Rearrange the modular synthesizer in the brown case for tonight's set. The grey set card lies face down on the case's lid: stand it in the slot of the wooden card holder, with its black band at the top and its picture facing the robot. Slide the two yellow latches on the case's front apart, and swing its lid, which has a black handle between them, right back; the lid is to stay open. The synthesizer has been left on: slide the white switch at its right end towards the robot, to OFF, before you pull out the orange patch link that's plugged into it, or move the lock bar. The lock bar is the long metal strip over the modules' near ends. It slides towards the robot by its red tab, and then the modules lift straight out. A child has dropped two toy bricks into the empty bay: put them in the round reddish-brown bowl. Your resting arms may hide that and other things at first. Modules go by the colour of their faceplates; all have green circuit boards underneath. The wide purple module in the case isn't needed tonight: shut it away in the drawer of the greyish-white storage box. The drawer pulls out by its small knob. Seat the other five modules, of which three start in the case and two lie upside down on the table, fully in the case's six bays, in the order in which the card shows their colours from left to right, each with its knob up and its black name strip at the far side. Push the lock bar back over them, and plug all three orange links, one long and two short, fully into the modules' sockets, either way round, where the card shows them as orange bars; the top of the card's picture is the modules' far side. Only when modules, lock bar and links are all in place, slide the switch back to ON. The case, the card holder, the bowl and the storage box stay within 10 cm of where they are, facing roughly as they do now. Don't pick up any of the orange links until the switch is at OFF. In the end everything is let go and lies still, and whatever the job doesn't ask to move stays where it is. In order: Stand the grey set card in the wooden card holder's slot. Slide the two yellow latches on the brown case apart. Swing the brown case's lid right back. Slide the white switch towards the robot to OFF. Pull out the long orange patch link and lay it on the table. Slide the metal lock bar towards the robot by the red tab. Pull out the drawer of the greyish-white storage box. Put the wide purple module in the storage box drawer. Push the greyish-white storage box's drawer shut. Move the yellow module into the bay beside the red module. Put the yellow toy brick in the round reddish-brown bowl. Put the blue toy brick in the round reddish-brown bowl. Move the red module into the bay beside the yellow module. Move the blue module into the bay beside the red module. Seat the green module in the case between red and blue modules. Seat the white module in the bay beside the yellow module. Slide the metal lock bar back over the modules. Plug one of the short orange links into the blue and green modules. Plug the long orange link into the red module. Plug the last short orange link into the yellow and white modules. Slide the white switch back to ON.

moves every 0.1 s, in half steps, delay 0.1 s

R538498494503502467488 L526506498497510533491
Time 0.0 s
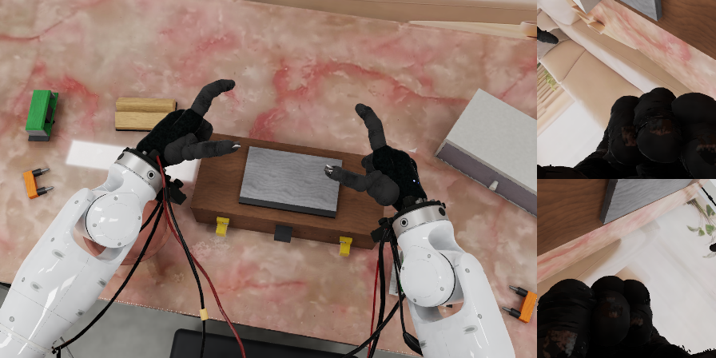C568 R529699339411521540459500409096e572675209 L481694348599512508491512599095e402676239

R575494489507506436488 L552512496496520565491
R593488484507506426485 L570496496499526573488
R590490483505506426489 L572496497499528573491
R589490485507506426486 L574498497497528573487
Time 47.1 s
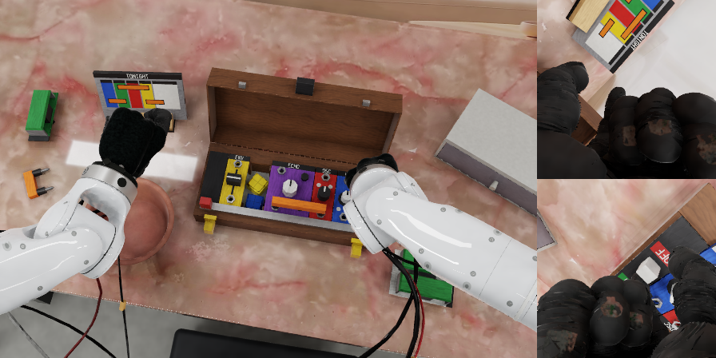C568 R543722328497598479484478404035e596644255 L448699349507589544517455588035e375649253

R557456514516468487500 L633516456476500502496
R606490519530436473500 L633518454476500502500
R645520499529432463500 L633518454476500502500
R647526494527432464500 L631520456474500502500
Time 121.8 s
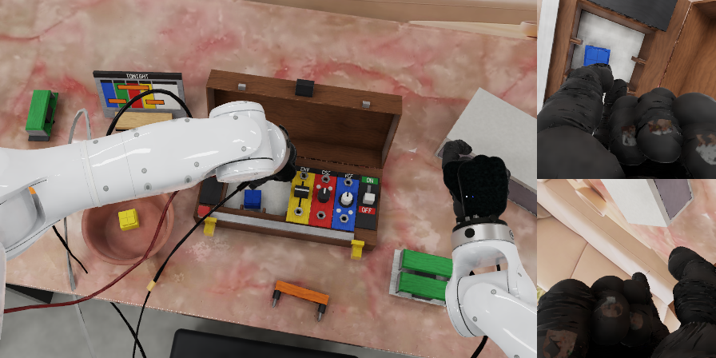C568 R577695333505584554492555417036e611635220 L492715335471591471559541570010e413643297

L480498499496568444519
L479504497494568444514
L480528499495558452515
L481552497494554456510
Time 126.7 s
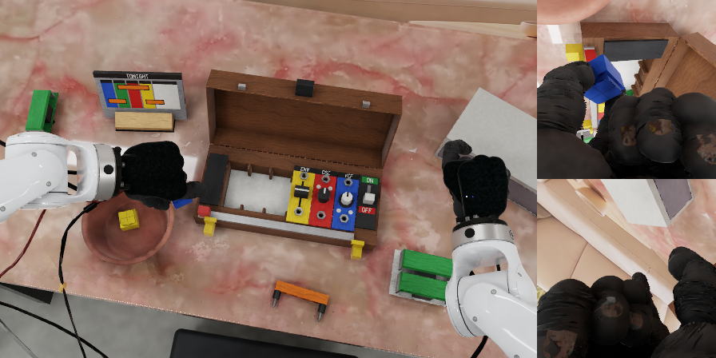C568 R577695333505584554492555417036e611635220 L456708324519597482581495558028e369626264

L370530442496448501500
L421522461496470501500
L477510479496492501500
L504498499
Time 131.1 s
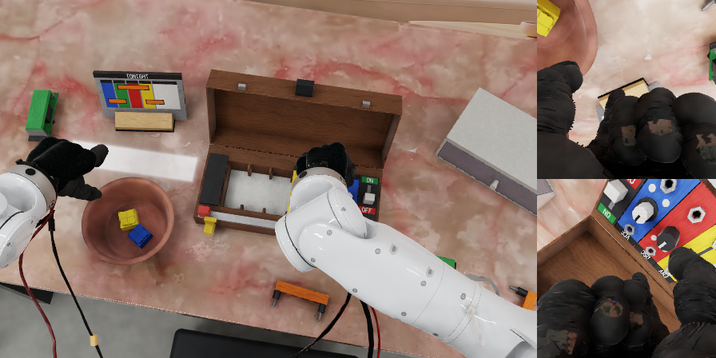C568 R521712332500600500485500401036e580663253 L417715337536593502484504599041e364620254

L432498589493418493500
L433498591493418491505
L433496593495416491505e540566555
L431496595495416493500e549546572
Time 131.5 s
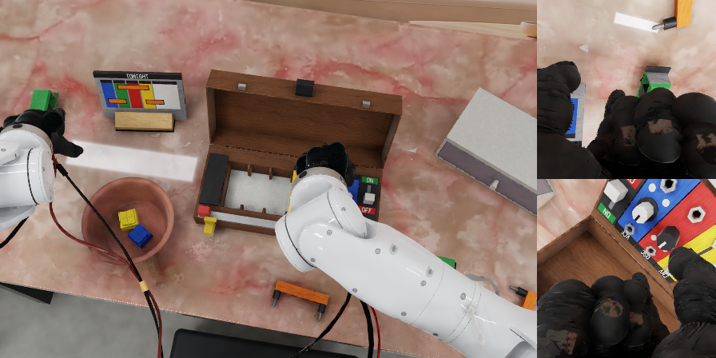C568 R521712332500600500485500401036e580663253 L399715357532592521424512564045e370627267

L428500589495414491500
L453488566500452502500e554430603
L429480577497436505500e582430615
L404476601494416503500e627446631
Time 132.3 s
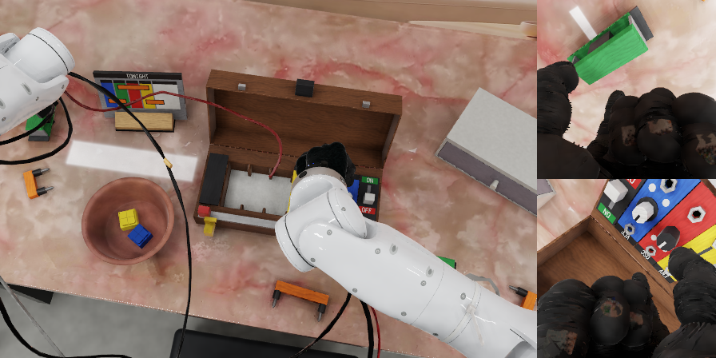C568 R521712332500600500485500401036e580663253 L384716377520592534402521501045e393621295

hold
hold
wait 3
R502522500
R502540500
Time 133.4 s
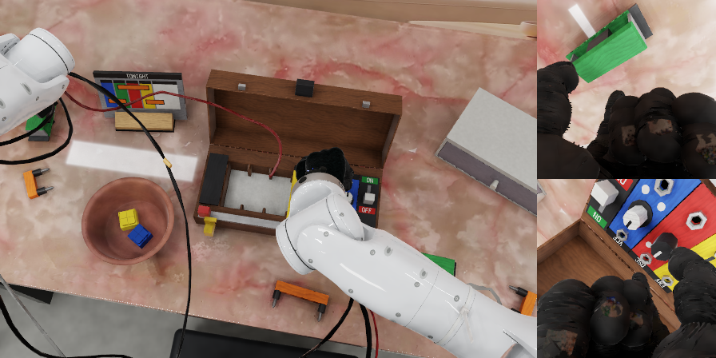C568 R522719333500600501485501401036e578665251 L383716377519592535402520501045e393621295

R499524494
R499522494
R499520496
R499516496
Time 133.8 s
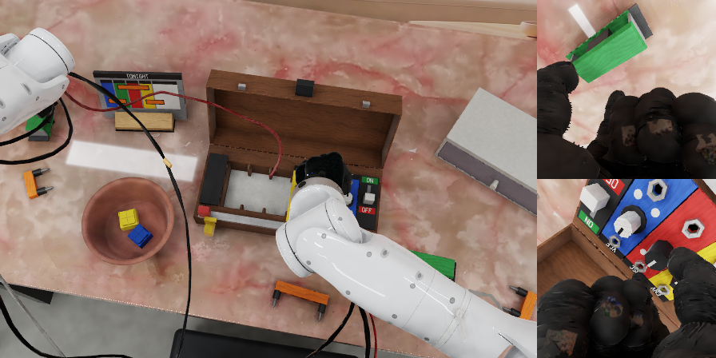C568 R522723333500600501485501401036e578665250 L383716377519592535402520501045e393621295

R499514494498502500488
R499516494498502500488
R499512494500500500481
R499508494500500500486
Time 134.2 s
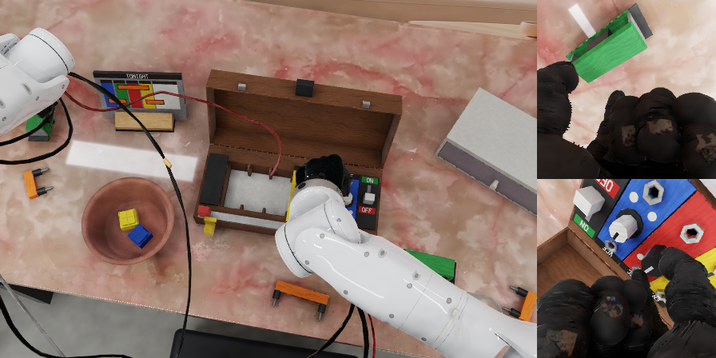C568 R521725332499600500484500401019e577666250 L383716377519592535402520501045e393621295

R502504498500500498495
R502504498500500498495
R502504498500500498495
R502504498500500500504
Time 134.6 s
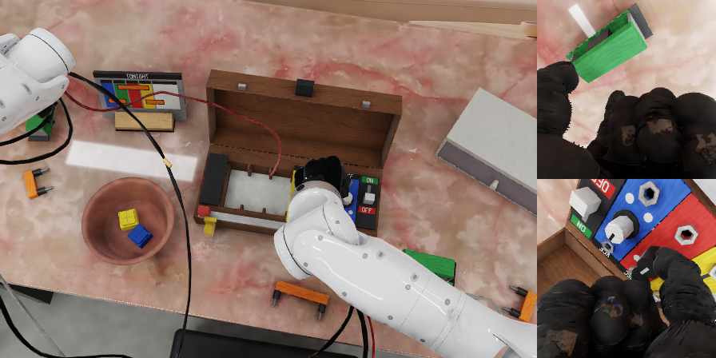C568 R521725332500600500484500401019e577666250 L383716377519592535402520501045e393621295

R502504498
R502502498
R502502498
R502504498
R502504498
R502502498
R502502498
R502468498
R502432498
R498416502
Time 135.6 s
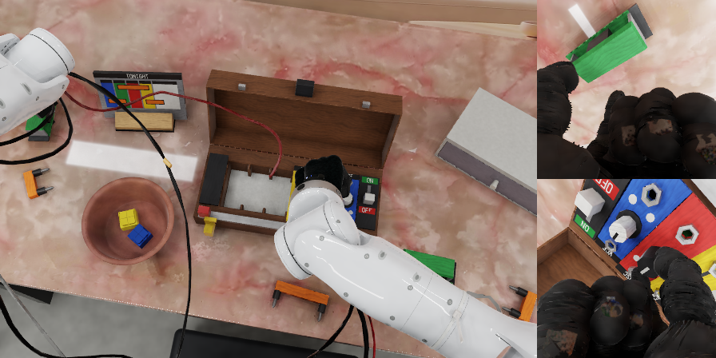C568 R521721332500600500484500401019e578665251 L383716377519592535402520501045e393621295

R495418505
R481426509
R465430511
R442456515
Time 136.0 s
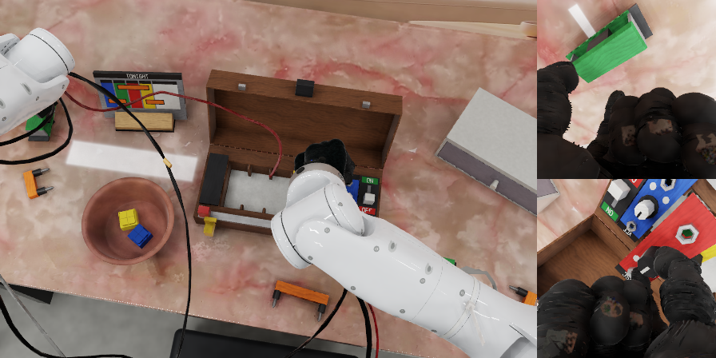C568 R519705332500600499483499401019e577662256 L383716377519592535402520501045e393621295

R426480517
R423498511
R447498508
R464512505
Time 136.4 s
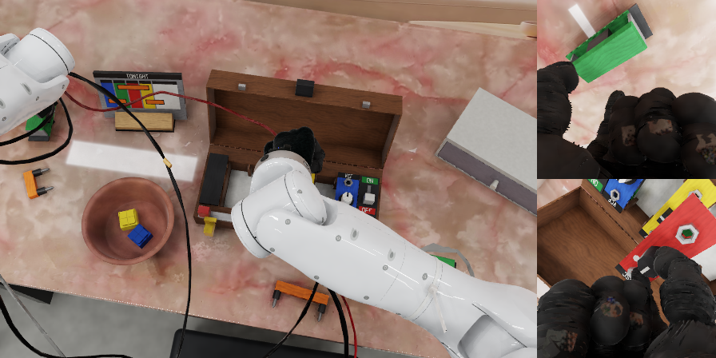C568 R507703335500600500484500401018e569663261 L383716377519592535402520501045e393621295

R473526506
R474532502
R482524499
R490520498
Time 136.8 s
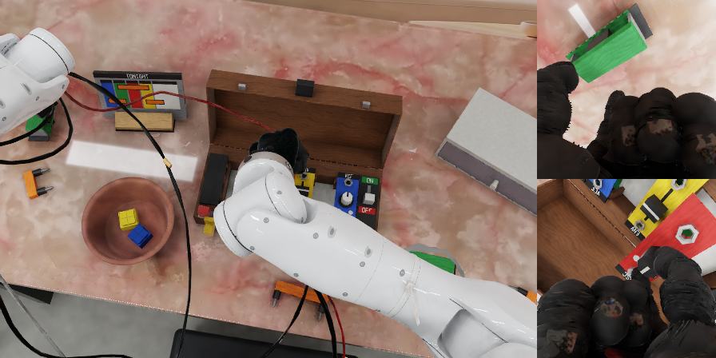C568 R502708336500600500484500401018e564664263 L383716377519592535402520501045e393621295

R494520499
R495520497
R497518496
R498516498
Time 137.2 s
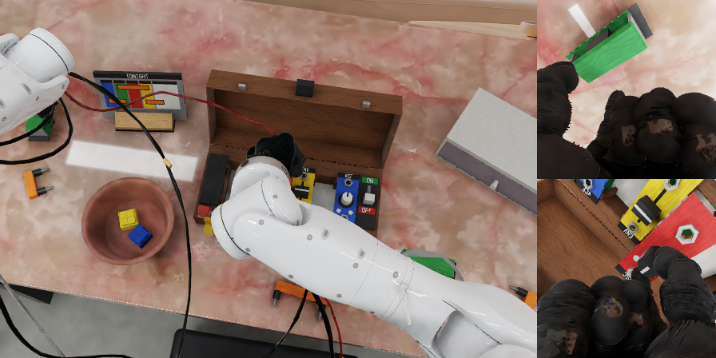C568 R501712336500600500484500401018e562665262 L383716377519592535402520501045e393621295

R498516498
R495516497
R495510497
R497504496
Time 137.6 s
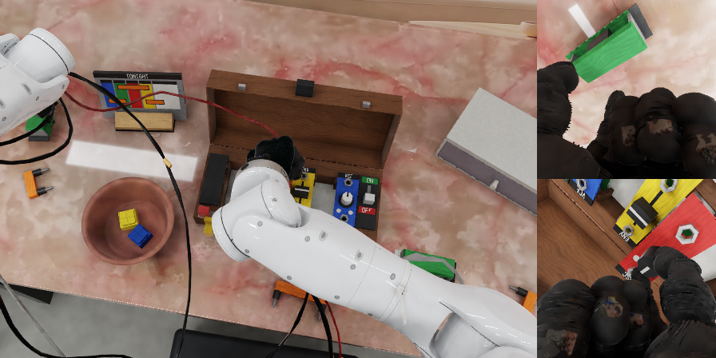C568 R501714336500600500484500401018e562666261 L383716377519592535402520501045e393621295

hold
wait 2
R495502497492500501500
R495504497484500500500
R499506504490500499500
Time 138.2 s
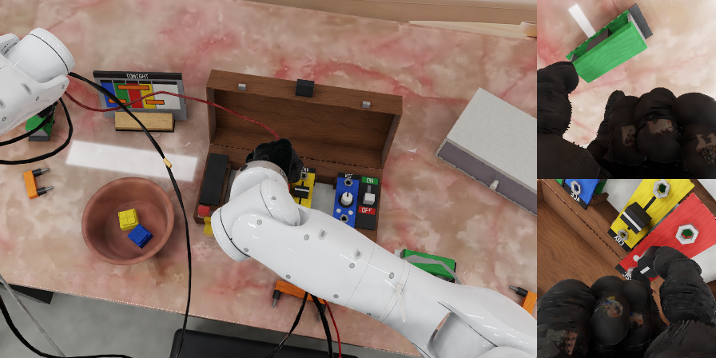C568 R500716334500600494484494401018e561666262 L383716377519592535402520501045e393621295

R501506508
R500506502
R500508500
R500512498
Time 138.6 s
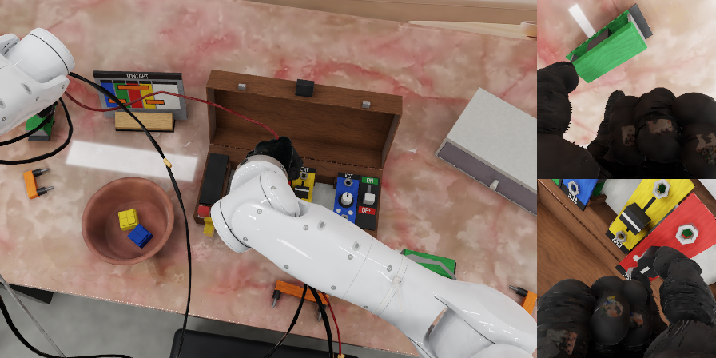C568 R500717336500600494484494401018e560666262 L383716377519592535402520501045e393621295

R500514498
R500516498
R498516498
R498516498
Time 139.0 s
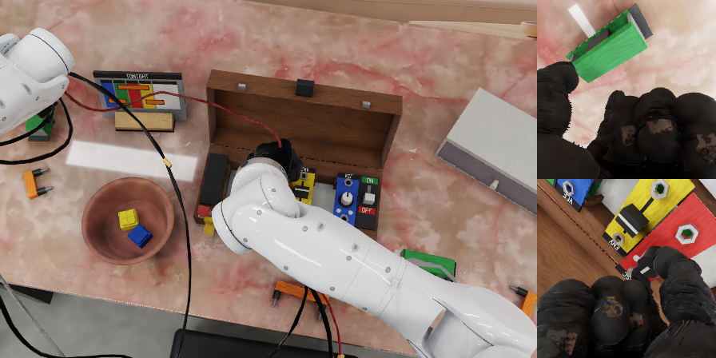C568 R501719336500600494484494401018e560666262 L383716377519592535402520501045e393621295

R498514498
R500516498
R500514498
R499514496
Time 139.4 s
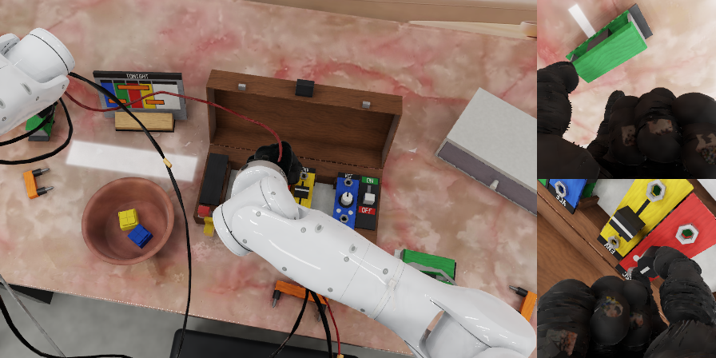C568 R501722336500600494484494401018e560667261 L383716377519592535402520501045e393621295

R498516498
R498516498
R500514498
R500514498
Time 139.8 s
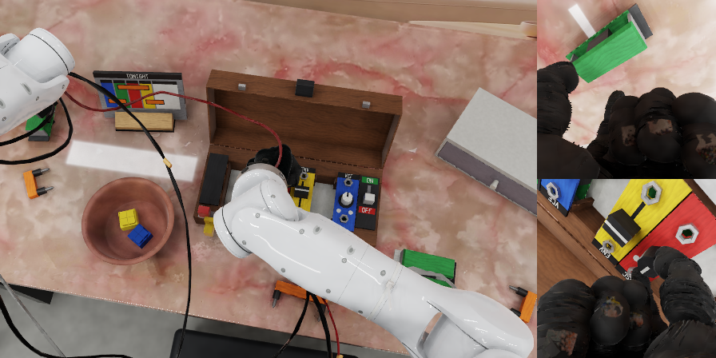C568 R501724336500600493484494401018e559667260 L383716377519592535402520501045e393621295

R500514498
R500500500
R500500500500500500500
hold
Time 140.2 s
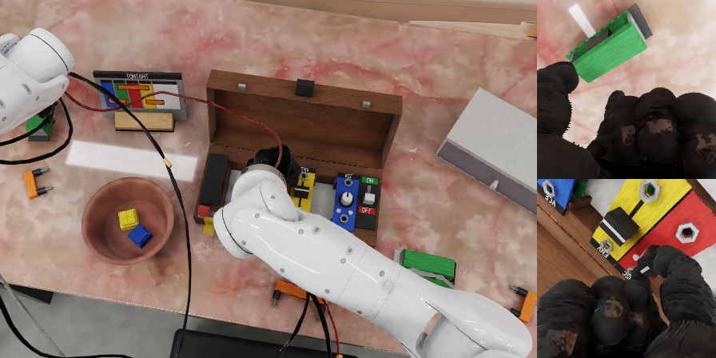C568 R500725336499600494484494401018e559668260 L383716377519592535402520501045e393621295

hold
R500500500500500500514
R500500500500500500511
R500496500500500500511
R500492500500500500509
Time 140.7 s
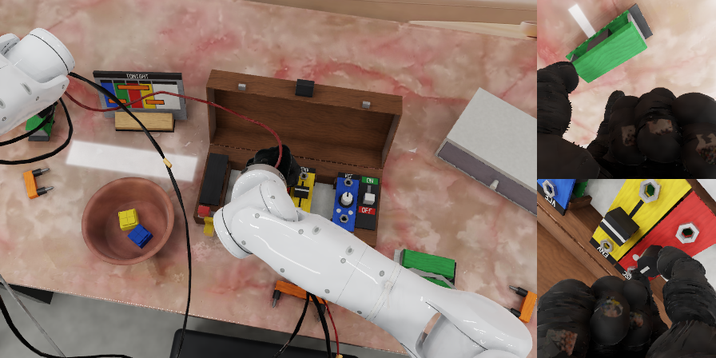C568 R500725336499600494484494401026e559667260 L383716377519592535402520501045e393621295

R500476500
R502462502
R505452505
R509450505
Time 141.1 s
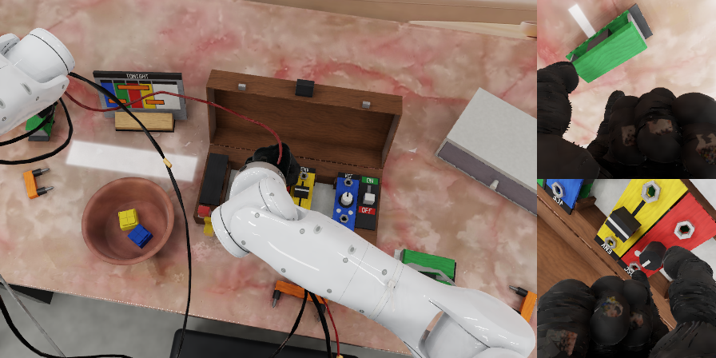C568 R500720335499600493484493401030e560667261 L383716377519592535402520501045e393621295

R536462501
R562476497506500499500
R570488494
R569494488504502499500
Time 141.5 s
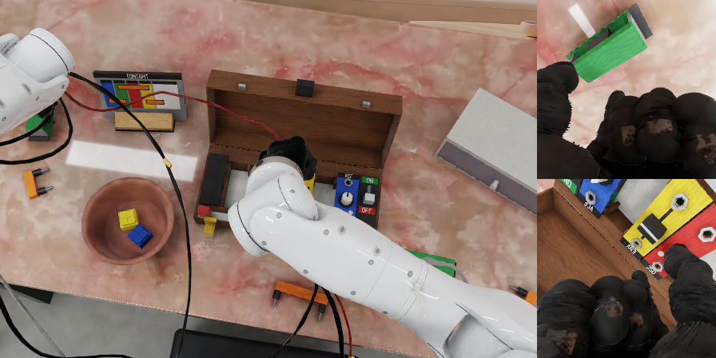C568 R507714335499600495485495401030e567665260 L383716377519592535402520501045e393621295

R569494490
R569496488502502500500
R546496493
R536498495502500498500
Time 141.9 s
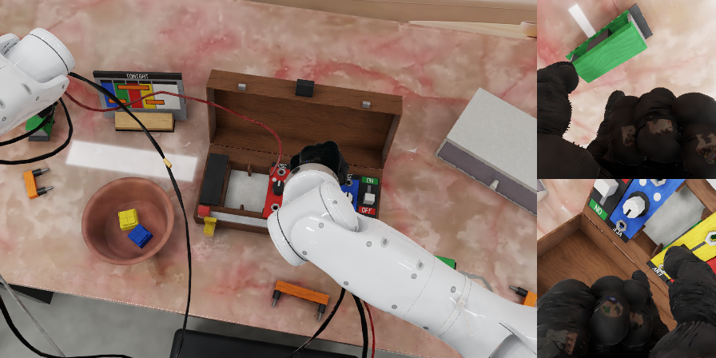C568 R521713332499600498484497401030e578663254 L383716377519592535402520501045e393621295

R534496495
R536496495502502500500
R530496496
R522498497
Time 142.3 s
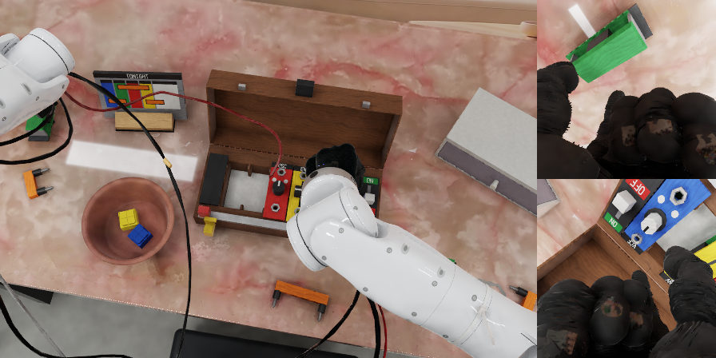C568 R526712331500600499484499401030e583662251 L383716377519592535402520501045e393621295

R520498497
R518498497
R518498497502500500500
R516498498
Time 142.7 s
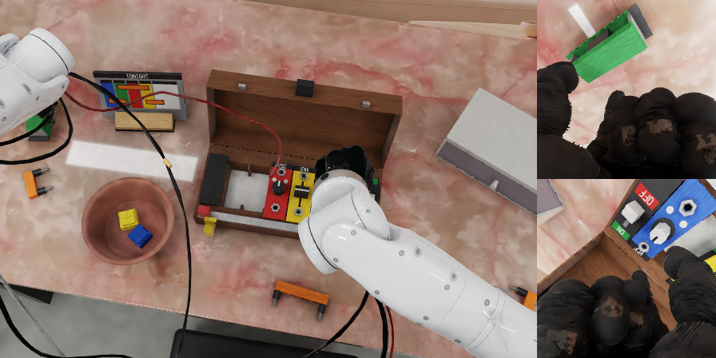C568 R529712331500600499484499401030e585661249 L383716377519592535402520501045e393621295

R516498498
R510498499
R504498501
hold
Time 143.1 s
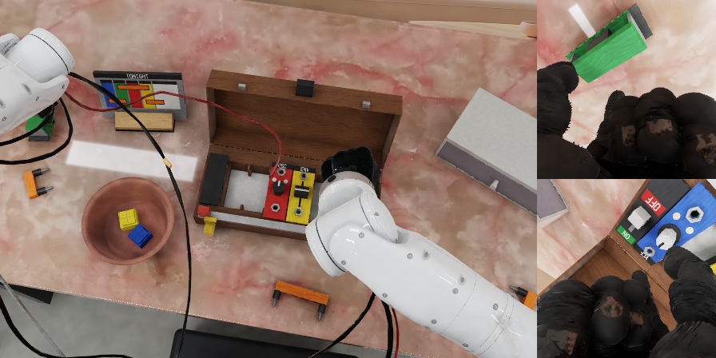C568 R531712330500600500483500401030e587660247 L383716377519592535402520501045e393621295

hold
R500518502
R500536502
R502536498
R499532496
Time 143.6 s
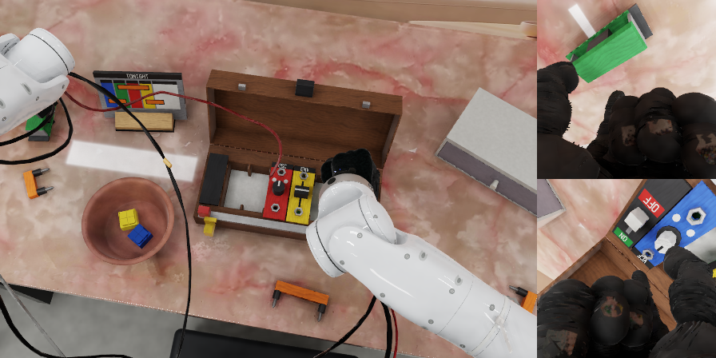C568 R532716331500600500484500401030e586661247 L383716377519592535402520501045e393621295

R498526498
R498526498
R500520498
R500518498
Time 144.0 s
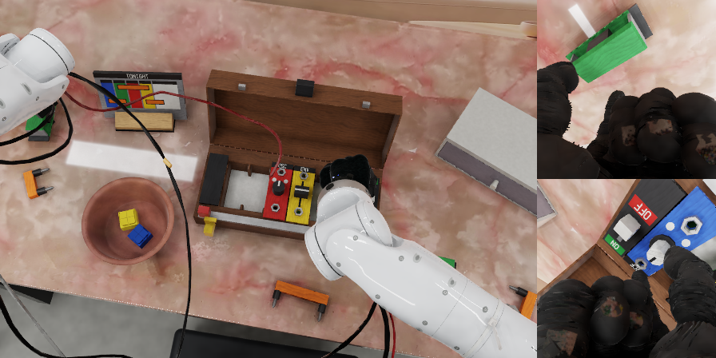C568 R532721331500600500483500401030e585663246 L383716377519592535402520501045e393621295

R498516498
R498512498
R498512498502500500489
R500514500502500500489
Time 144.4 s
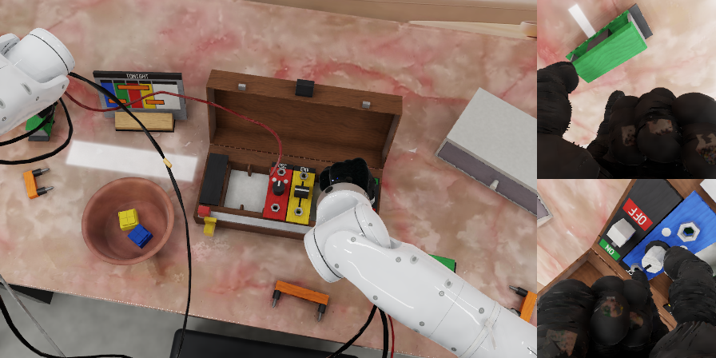C568 R532724331500600501483501401027e584663245 L383716377519592535402520501045e393621295

R500510498500500500483
R500504498498500500488
hold
hold
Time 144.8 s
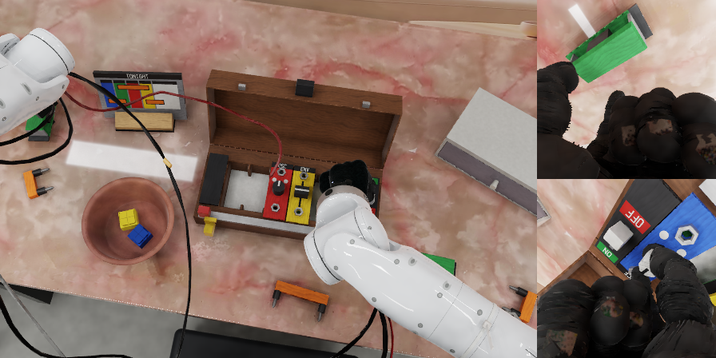C568 R532725331500600500483500401014e584663245 L383716377519592535402520501045e393621295

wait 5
R498466500 L496502503
R498430500 L494502503
R495416505 L496502501
R493420507 Le512484510
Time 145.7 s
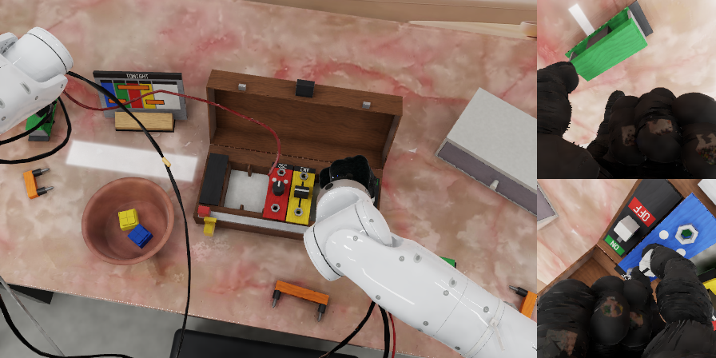C568 R531717330500600498483498401014e585662247 L383716377519592535402520500045e394621295

R450436516 Le514480512
R405446524 L495494505
R368462526505496503500
R364472526505498503500
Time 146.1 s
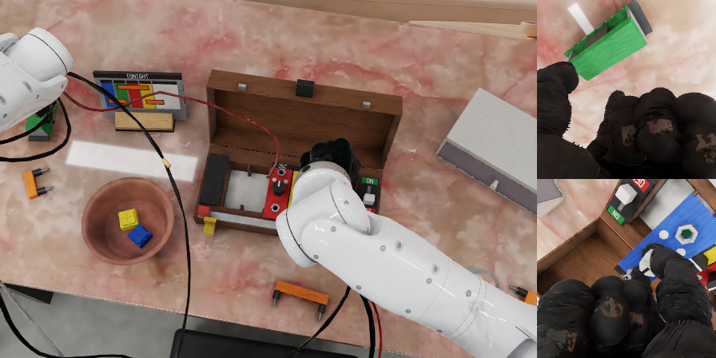C568 R519706332500600499483499401014e578662255 L383716378519592535402520501045e395619296

R366492524 Le514480512
R364504524 Le518478513
R370520521504498501500e378512522 L492492503
R374528521e378508512
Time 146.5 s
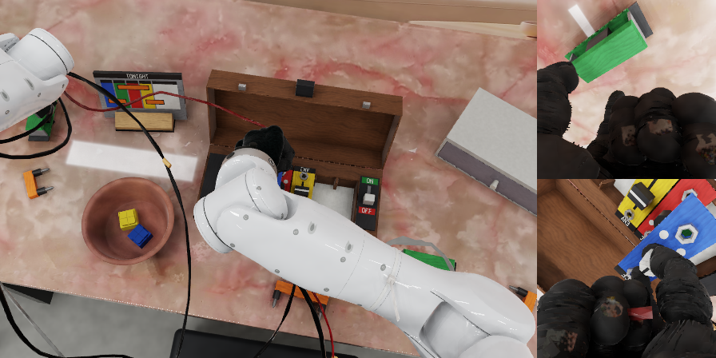C568 R490706338500600502483502401014e555664265 L383716377519592534402520501045e397617298

R420544506
R466548501 Le518482512
R496534501 Le518484512
R500514498 L496496503
